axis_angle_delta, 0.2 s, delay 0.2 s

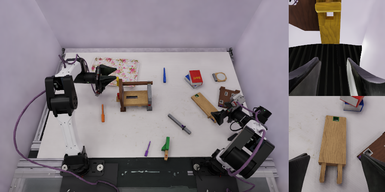R 268 -362 99, 80 52 -29, 56 -82 7, 85. L 394 166 213, 4 -99 -11, 100 4 -3, 47. Camera -189 24 952, 53 -1 -85, 0 -100 0

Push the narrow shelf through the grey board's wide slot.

right position: -0.4 -0.1 -2.4; rotation: 0.32 0.65 -0.69 3.9; gripper: 8.6
left position: 0.0 0.0 0.0; rotation: -0.08 0.86 -0.50 0.1
